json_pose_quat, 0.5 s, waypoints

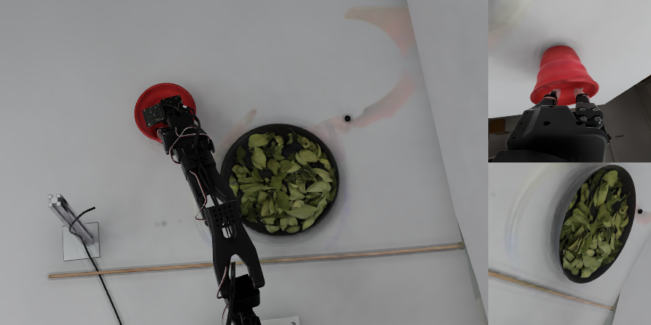R 384 104 102, 62 25 -74, -20 97 17, 19. Camera -146 27 1358, 33 -4 -94, -12 -99 0
{"arm": {"position": [0.384, 0.104, 0.102], "rotation": [0.339, -0.064, 0.932, 0.113], "gripper": 0.019}}

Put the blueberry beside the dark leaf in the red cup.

{"arm": {"position": [0.383, 0.073, 0.114], "rotation": [0.329, -0.056, 0.938, 0.094], "gripper": 0.015}}
